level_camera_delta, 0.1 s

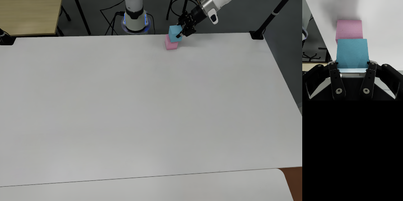R 156 648 714, -69 71 -14, 19 -1 -98, 54. Camera 753, 3 91 42, 100 -3 0

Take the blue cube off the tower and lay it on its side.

R479476497509497476460
